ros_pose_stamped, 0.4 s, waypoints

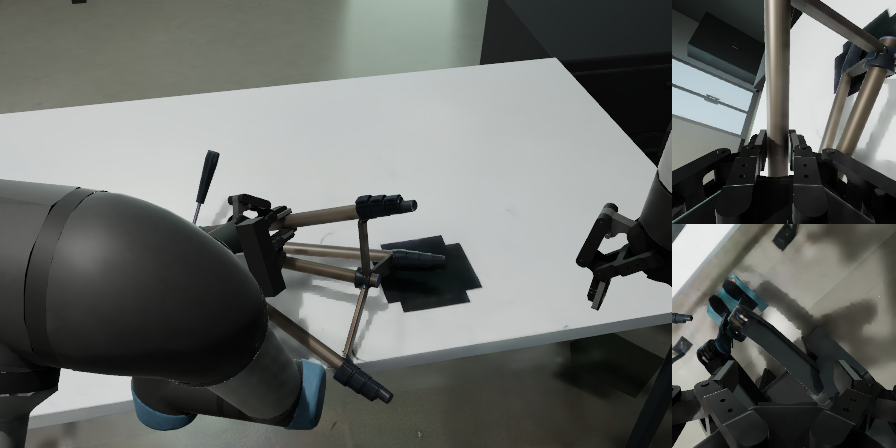R 331 -246 314, 2 1 -100, -67 -74 -2, 85. L 713 47 152, 74 -61 -28, -47 -19 -86, 19. Camera -65 107 804, 75 -13 -64, -17 -99 0
right_pose: {position: {x: 0.3313, y: -0.2458, z: 0.3137}, orientation: {x: -0.932, y: 0.362, z: -0.008, w: 0.007}}
right_gripper: {position: 0.0850}
left_pose: {position: {x: 0.7133, y: 0.0467, z: 0.1520}, orientation: {x: -0.498, y: 0.625, z: -0.588, w: 0.127}}
left_gripper: {position: 0.0187}

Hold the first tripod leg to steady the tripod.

right_pose: {position: {x: 0.3313, y: -0.2457, z: 0.3136}, orientation: {x: -0.932, y: 0.362, z: -0.008, w: 0.007}}
left_pose: {position: {x: 0.7115, y: 0.0539, z: 0.2295}, orientation: {x: -0.403, y: 0.697, z: -0.560, w: 0.195}}
left_gripper: {position: 0.0000}
